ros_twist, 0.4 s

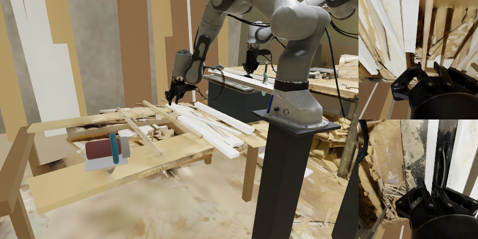R 692 -23 419, -1 0 -100, -8 100 0, 21. L 647 560 288, 33 8 -94, -23 97 0, 45. Camera -658 980 723, 88 -31 -37, -33 -94 0

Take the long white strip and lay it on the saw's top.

right_twist: {linear: {x: 0.000, y: 0.000, z: 0.000}, angular: {x: 0.01, y: 0.00, z: 0.00}}
right_gripper: {position: 0.000}
left_twist: {linear: {x: 0.001, y: -0.001, z: 0.000}, angular: {x: 0.00, y: 0.00, z: 0.00}}
left_gripper: {position: 0.045}
